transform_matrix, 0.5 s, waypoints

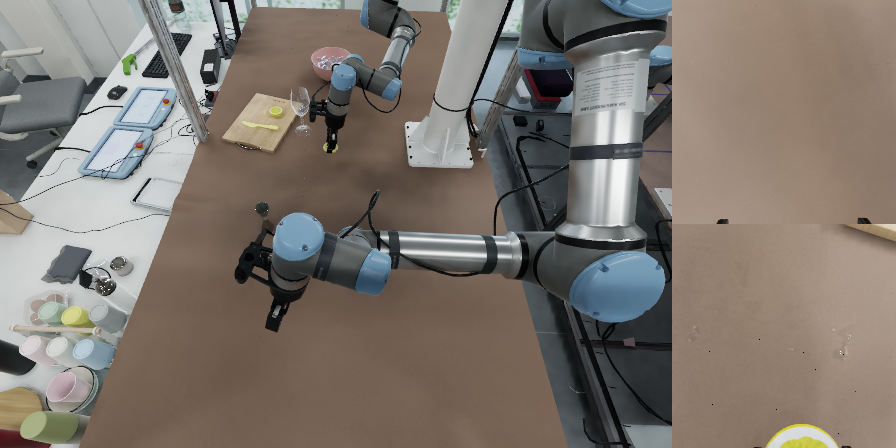R 440 94 70, 17 1 -98, 7 -100 0, 56. L 505 823 262, 21 1 -98, -25 -97 -6, 88. Camera 373 1104 1015, 2 -56 -83, -100 -4 0
right matrix: 0.982 0.072 0.174 0.440 0.070 -0.997 0.014 0.094 0.174 -0.002 -0.985 0.070; gripper: 0.056
left matrix: 0.945 -0.253 0.205 0.505 -0.261 -0.965 0.011 0.823 0.195 -0.064 -0.979 0.262; gripper: 0.088

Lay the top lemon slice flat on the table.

right matrix: 0.982 0.072 0.175 0.382 0.071 -0.997 0.015 0.096 0.176 -0.002 -0.984 0.017; gripper: 0.017
